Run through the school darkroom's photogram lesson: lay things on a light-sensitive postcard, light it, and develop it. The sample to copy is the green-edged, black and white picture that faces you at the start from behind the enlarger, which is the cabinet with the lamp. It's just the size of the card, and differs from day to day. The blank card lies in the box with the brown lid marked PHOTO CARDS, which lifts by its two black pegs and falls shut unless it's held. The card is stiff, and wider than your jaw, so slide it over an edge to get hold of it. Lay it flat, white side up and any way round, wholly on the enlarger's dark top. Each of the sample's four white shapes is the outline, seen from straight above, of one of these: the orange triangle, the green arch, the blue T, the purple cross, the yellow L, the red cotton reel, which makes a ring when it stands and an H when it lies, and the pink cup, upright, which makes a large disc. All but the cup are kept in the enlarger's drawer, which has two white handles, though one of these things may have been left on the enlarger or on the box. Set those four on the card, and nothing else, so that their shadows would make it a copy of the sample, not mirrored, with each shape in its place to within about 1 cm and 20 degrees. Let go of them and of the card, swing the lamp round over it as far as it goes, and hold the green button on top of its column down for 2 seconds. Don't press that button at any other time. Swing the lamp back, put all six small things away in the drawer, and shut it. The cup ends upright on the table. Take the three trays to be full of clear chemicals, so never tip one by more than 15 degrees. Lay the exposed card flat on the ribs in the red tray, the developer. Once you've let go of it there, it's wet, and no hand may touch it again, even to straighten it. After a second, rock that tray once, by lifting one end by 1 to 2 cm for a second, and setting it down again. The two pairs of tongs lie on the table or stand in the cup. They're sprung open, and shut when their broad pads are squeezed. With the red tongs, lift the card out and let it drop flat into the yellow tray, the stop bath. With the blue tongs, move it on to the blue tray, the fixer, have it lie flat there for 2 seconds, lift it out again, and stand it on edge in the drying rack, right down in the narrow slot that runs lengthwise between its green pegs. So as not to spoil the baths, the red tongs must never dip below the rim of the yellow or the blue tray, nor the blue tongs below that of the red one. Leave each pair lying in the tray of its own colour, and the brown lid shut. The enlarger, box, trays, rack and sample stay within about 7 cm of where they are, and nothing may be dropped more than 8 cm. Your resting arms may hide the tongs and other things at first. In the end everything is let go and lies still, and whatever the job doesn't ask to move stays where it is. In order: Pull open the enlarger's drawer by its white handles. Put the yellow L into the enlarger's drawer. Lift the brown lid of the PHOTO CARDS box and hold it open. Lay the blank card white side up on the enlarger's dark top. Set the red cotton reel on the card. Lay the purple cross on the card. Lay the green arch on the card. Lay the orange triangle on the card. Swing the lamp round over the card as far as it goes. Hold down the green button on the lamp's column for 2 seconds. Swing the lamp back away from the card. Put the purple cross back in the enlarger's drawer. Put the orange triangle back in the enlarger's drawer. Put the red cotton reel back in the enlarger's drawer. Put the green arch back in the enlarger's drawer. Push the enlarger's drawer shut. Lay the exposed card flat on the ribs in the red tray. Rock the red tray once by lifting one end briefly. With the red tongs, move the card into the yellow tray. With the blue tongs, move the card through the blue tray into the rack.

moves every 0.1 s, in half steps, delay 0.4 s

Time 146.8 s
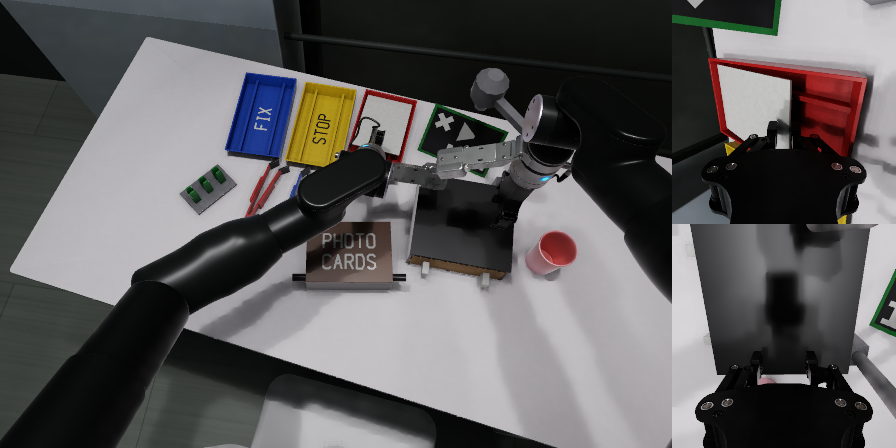C568 R567686329500600500480500402039e580588257 L519707374518576562521435573014e442650286

L499490498
hold
hold
hold
